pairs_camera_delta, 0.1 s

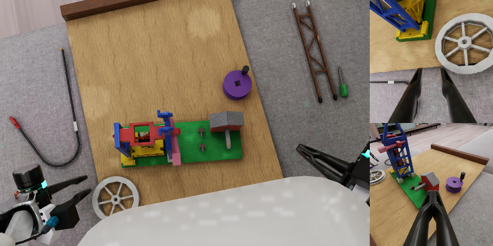R 190 45 630, -78 -51 36, 60 -79 16, 0. L -185 115 720, 60 -32 74, 22 95 24, 21. Camera 781, 0 -20 -98

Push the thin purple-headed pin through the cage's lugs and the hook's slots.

R: position x=+0 y=-1 z=-1 rotation rx=+0.2 ry=-0.1 rz=+0.1 | L: position x=-11 y=+2 z=+3 rotation rx=-0.3 ry=-3.8 rz=+8.9 grip=+1
